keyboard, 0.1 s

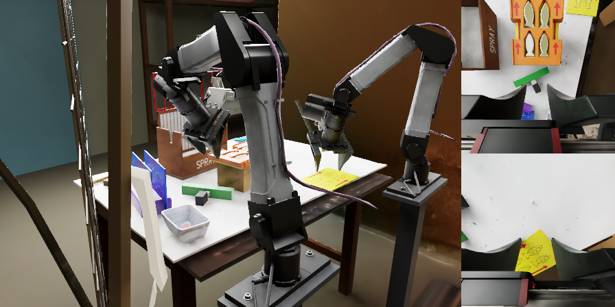R 306 410 1137, -5 90 44, 99 0 11, 70. L -53 291 929, 44 74 51, 76 0 -65, 47. Camera 427, 0 31 95, 100 1 0

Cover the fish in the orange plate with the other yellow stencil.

R> a2 r1 s4 L> x1
